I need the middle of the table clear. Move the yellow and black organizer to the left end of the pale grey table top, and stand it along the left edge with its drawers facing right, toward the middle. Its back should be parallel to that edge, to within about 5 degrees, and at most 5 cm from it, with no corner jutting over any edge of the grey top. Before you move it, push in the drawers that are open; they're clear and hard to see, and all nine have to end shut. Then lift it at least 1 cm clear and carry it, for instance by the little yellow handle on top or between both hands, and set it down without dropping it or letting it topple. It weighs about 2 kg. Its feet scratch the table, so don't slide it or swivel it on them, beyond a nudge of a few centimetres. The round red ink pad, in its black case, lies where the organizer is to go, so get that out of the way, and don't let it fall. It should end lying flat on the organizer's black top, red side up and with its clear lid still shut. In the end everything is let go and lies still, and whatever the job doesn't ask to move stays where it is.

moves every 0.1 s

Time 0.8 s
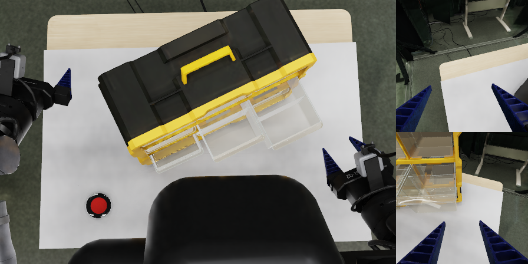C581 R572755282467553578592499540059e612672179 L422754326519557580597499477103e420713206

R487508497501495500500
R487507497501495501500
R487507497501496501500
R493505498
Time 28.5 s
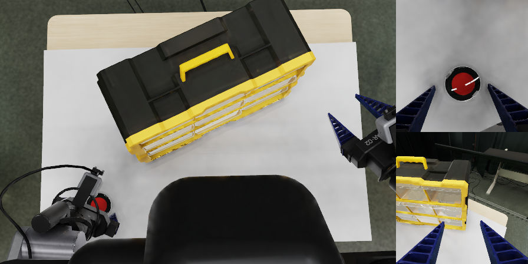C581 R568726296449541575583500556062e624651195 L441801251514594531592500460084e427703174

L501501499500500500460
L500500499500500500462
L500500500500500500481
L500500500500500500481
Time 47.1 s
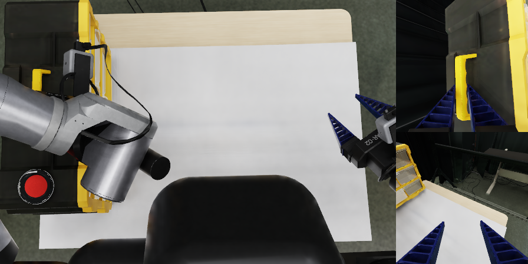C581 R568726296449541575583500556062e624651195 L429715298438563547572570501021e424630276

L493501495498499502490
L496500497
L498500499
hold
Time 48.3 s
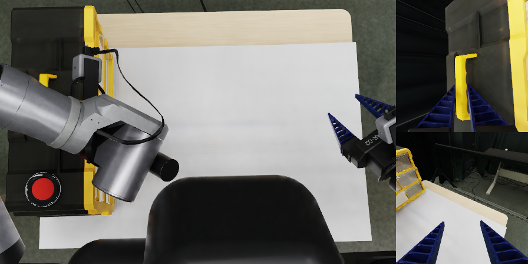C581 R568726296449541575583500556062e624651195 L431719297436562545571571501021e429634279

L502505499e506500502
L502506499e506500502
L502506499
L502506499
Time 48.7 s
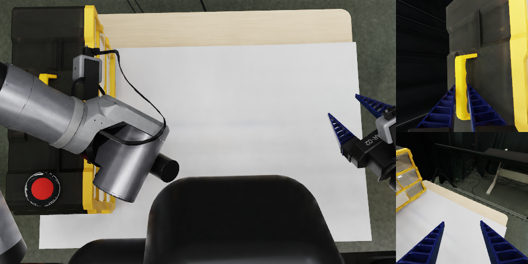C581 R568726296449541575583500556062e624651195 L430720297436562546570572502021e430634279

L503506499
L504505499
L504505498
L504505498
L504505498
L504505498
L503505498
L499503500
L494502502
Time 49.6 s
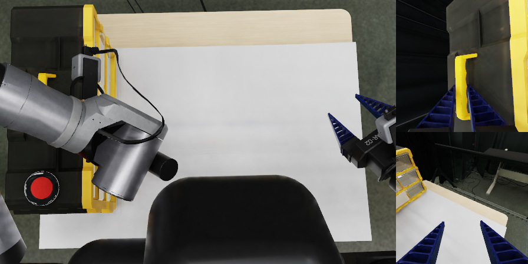C581 R568726296449541575583500556062e624651195 L430720298436562545570571502021e429633279

L494502501499501499508
L496502500
L497500499499500500514
L498499498
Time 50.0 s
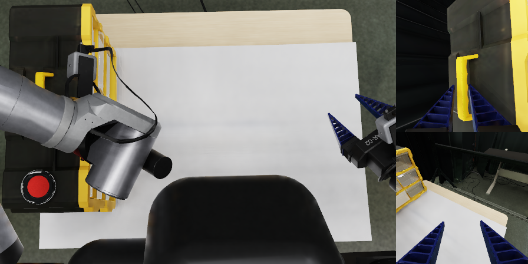C581 R568726296449541575583500556062e624651195 L428720299436562546570571501030e427633278

L500500497499499500507e496503500
L503501497e498504500
L506501497499500499509
L509498497499500499509
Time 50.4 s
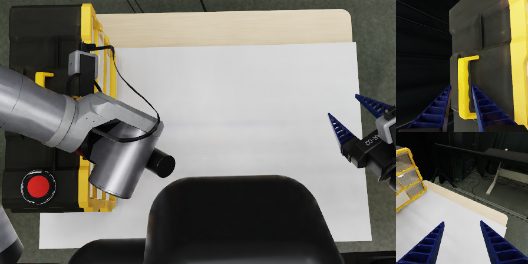C581 R568726296449541575583500556062e624651195 L430718299436561546570572502039e427633278

L514497497498500499510
L517497498499500499505
L519492502499500498500
L518488505499500497500e510484498
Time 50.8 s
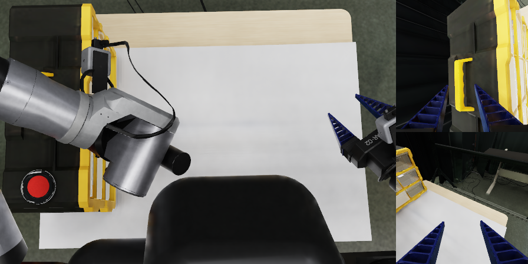C581 R568726296449541575583500556062e624651195 L436715300437562546571571501046e430631278

L512480513501500490506e485474487
L505474518502501484506
L499478517502501482510
L500486514502501482507
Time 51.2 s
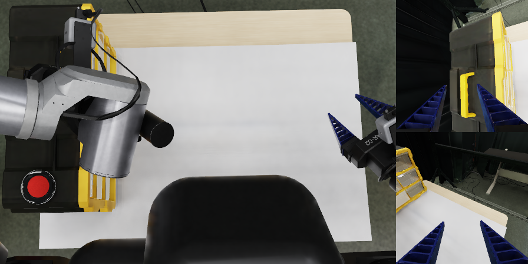C581 R568726296449541575583500556062e624651195 L437705307451572549584555503055e417622269

L499492510502501482510e453502470
L499493510502501481507e454507468
L498498507501501481510
L498497508502501481507
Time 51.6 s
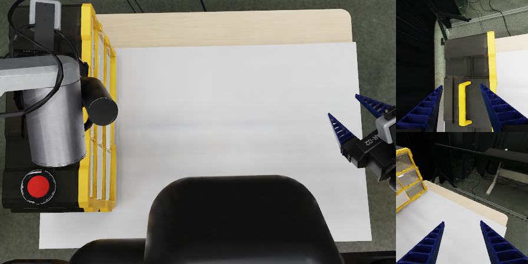C581 R568726296449541575583500556062e624651195 L436701312471580553595532503067e400623256

L500500503501501489500
L500500503500501491508
L502500504500502488507
L498499505501499488500
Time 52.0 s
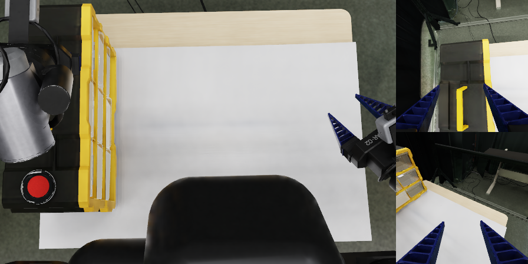C581 R568726296449541575583500556062e624651195 L435700315484582555598517503075e393624246

L500501502500500493500
L501501501500501494507
L501500502501501491507
L500500503501500490505
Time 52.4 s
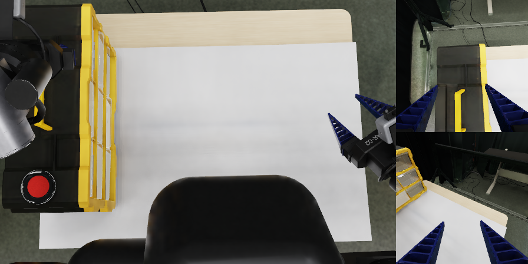C581 R568726296449541575583500556062e624651195 L434699317493582557600507502082e389624240

L500500504500500490500
L501501502500500494500
hold
L503502498
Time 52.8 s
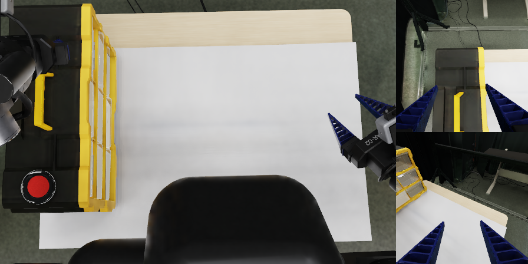C581 R568726296449541575583500556062e624651195 L433698318497582558600502503082e388625237

L503503498
L504503498
L503502498
L502501499
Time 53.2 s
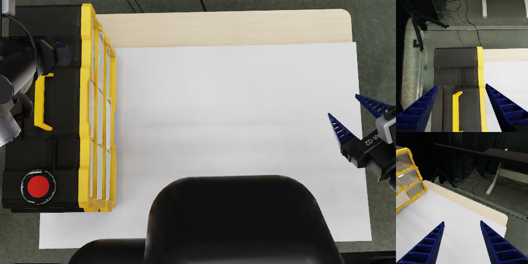C581 R568726296449541575583500556062e624651195 L434698317498582557600501503082e388625237

hold
hold
hold
hold
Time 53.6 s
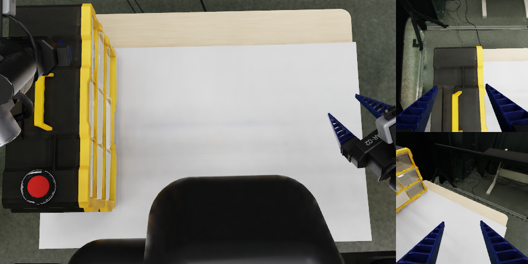C581 R568726296449541575583500556062e624651195 L434699317498582557600501503082e388625237

hold
hold
hold
hold
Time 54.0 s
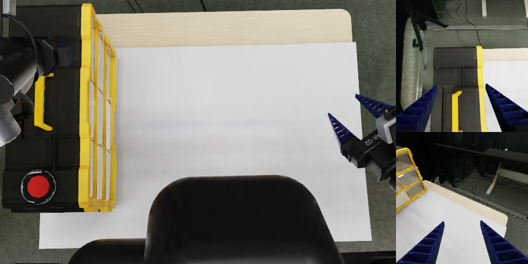C581 R568726296449541575583500556062e624651195 L434699317498582557600501503082e388625237

hold
hold
hold
hold
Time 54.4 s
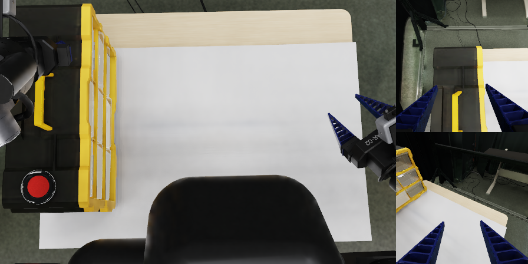C581 R568726296449541575583500556062e624651195 L434699317498582557600501503082e388625237

done
